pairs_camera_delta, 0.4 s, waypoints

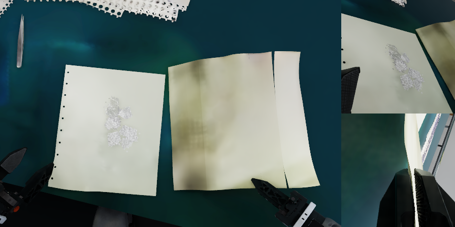R 173 140 610, -71 -53 46, -31 -35 -88, 3. L -243 81 538, 53 -71 46, 80 25 -55, 81. Camera 695, 6 -20 -98

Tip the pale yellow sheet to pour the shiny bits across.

R: position x=+16 y=+16 z=+39 rotation rx=-1.5 ry=-3.3 rz=+2.0 grip=-3 | L: position x=+0 y=+0 z=+0 rotation rx=+0.0 ry=-0.1 rz=+0.0 grip=+1
